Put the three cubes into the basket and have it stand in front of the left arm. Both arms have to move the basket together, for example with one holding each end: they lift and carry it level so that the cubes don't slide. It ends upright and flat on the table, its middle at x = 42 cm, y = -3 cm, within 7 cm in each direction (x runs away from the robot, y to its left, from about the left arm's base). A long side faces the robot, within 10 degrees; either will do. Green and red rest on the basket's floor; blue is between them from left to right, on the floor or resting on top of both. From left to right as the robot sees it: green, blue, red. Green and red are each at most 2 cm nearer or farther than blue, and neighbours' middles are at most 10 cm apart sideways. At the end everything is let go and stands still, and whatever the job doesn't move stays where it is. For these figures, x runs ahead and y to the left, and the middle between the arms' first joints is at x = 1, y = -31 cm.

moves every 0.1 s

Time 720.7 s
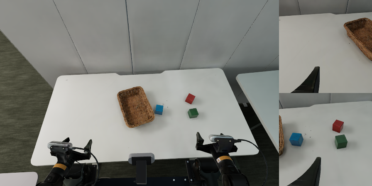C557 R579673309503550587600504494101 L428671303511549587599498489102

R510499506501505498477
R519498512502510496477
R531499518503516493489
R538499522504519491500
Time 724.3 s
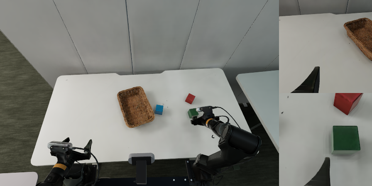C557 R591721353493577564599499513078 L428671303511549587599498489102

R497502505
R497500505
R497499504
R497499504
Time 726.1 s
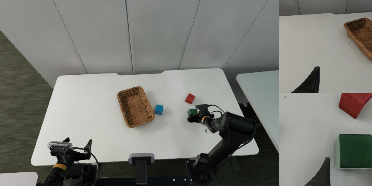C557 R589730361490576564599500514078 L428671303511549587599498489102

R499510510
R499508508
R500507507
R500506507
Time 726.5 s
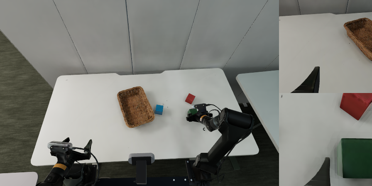C557 R589733364491576564599500514078 L428671303511549587599498489102

R499506506
R499506506
R499504505
R500502503500500500460
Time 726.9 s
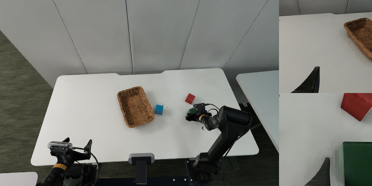C557 R588735366491576564599500514078 L428671303511549587599498489102

R500500501500500500460
R500500500500500500460
R500500499500500500460
R500500499500500500460
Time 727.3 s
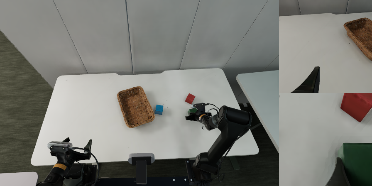C557 R588735366491576564599500514049 L428671303511549587599498489102

R499500500500500500460
hold
hold
hold
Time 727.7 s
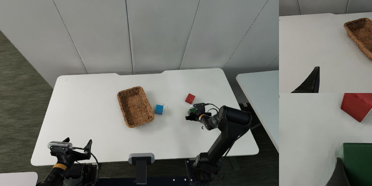C557 R588735366491576564599500514049 L428671303511549587599498489102

hold
R499483499501500500490
R497466499502500501490
R493451506503499500490
R489445513503498499490
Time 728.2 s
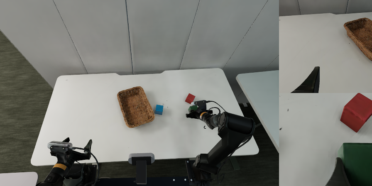C557 R587727367490574566599500515049 L428671303511549587599498489102

R487455524502499497490
R486466530502500496490
R486475533502501495490
R492483523501502496490
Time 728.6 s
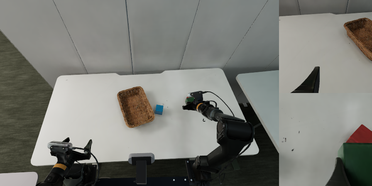C557 R580714377490572568598497518049 L428671303511549587599498489102

R489489523501501497490
R483495525
R476497529500500497490
R484497521
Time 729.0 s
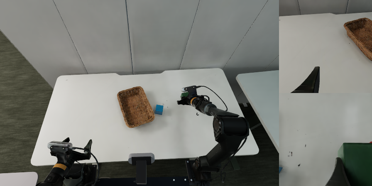C557 R574712385490572568598495519049 L428671303511549587599498489102

R482497519
R478497521500501498490
R471497524
R479497518500500499490
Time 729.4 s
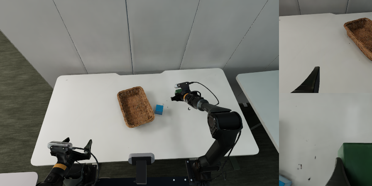C557 R563712392490573568598494521049 L428671303511549587599498489102

R478497515
R474497515500500498490
R467496518
R477495514
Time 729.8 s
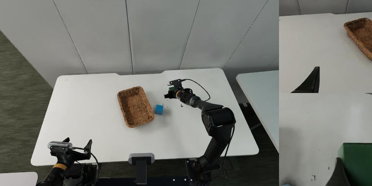C557 R553712397489573567597494523049 L428671303511549587599498489102

R476495512501501499490
R473495511
R466495513501500500490
R476495510
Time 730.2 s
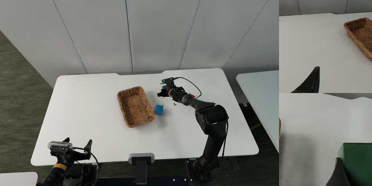C557 R543712400488573568597493525049 L428671303511549587599498489102

R475495508
R472496507499502500490
R465495507
R474495505
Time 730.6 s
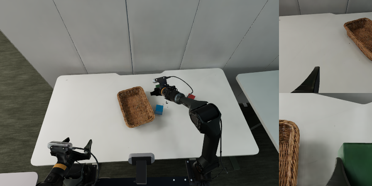C557 R532712402486573567597495525049 L428671303511549587599498489102

R474495503500501500490
R471495502500500500490
R465495502
R474495501
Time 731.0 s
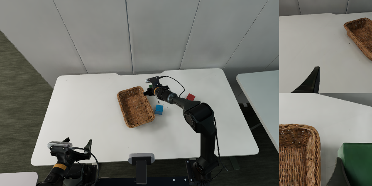C557 R520712402484573566596496527049 L428671303511549587599498489102

R474495500499501500490
R471495499
R465494497498501501490
R474495497
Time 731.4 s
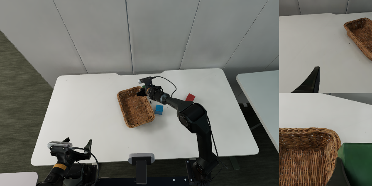C557 R507711401483574565596498528049 L428671303511549587599498489102

R474496496
R471497495499500500490
R465498493
R474497494
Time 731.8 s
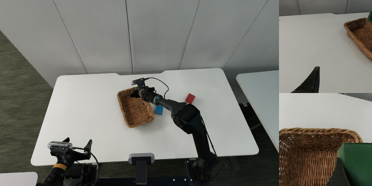C557 R496712398481575564595498531049 L428671303511549587599498489102

R476504494499501501490
R476511493
R473516492498502501490
R481510494
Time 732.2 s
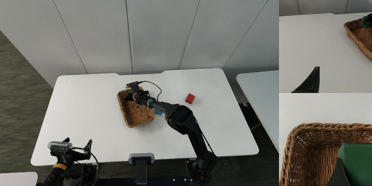C557 R487718395479576562595500531049 L428671303511549587599498489102

R490512498
R498513502
R500515503
R499513503
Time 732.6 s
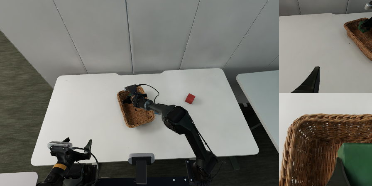C557 R485724394481577561595500530049 L428671303511549587599498489102

R498510502
R498508501
R498506501
R499505501
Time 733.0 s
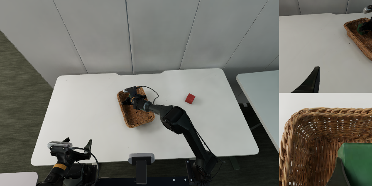C557 R485728394481576561595500530049 L428671303511549587599498489102

hold
R500501502
R500502502
R500503502
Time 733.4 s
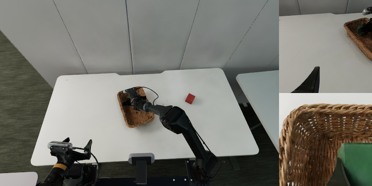C557 R484730394481576562595500530049 L428671303511549587599498489102

R501501502
R501498502
R501497502
R501497502
R501497502
R501497502
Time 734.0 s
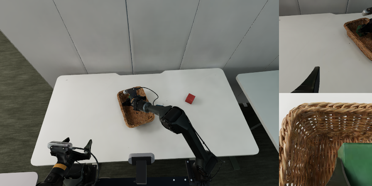C557 R484731394481576562595500530049 L428671303511549587599498489102

R501497501
R501497501
R501498501
R501498500
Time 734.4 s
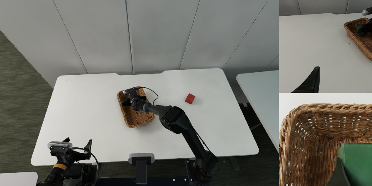C557 R484731394481576562595500530049 L428671303511549587599498489102

R501498500
hold
hold
R500498501
R500498500
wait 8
R500500501500499500520
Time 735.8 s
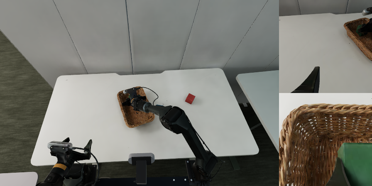C557 R484731394480576562595500530049 L428671303511549587599498489102

R500500500500499500520
R501500500500500500516
R501502500
R501503500
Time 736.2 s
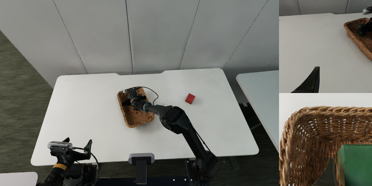C557 R484730394480575563595500530067 L428671303511549587599498489102

R501503500
R501503500
R503487495
R506471491
R518457489498498495500
R529450489498496490500
